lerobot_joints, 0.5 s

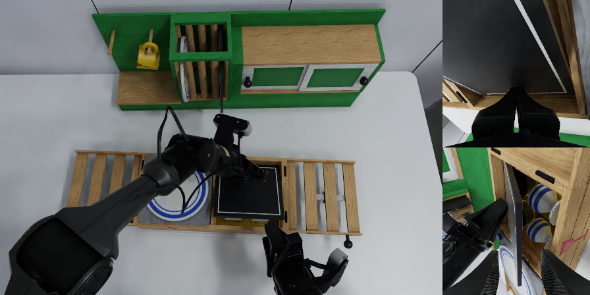R joints 84 91 -15 76 -57 80, 203 -99 123, 83 26 -49, -53 6 -85, 33. L joints -40 127 -89 -27 36 6, 356 -59 66, 12 -45 -88, 46 81 -36, 0. Camera 137 -3 799, 35 -1 -94, -5 -100 0
{"right_j1.pos": 83.7, "right_j2.pos": 90.9, "right_j3.pos": -15.0, "right_j4.pos": 75.8, "right_j5.pos": -56.6, "right_j6.pos": 80.5, "right_grip.pos": 33, "left_j1.pos": -40.0, "left_j2.pos": 127.0, "left_j3.pos": -89.0, "left_j4.pos": -27.3, "left_j5.pos": 35.8, "left_j6.pos": 6.3, "left_grip.pos": 0}

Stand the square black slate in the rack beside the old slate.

{"right_j1.pos": 83.7, "right_j2.pos": 91.0, "right_j3.pos": -15.0, "right_j4.pos": 75.8, "right_j5.pos": -56.6, "right_j6.pos": 80.2, "right_grip.pos": 34, "left_j1.pos": -39.9, "left_j2.pos": 127.4, "left_j3.pos": -89.5, "left_j4.pos": -27.7, "left_j5.pos": 35.8, "left_j6.pos": 7.2, "left_grip.pos": 0}
